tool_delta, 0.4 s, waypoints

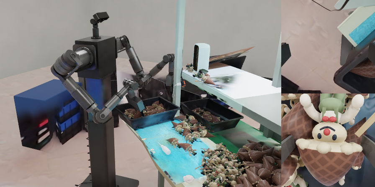R -7 827 1843, 30 90 33, 59 10 -80, 70. L 250 764 2138, -2 100 0, -35 0 -94, 80. Camera 910, 0 34 94, 100 0 0

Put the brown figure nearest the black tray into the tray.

R503500486500499500504
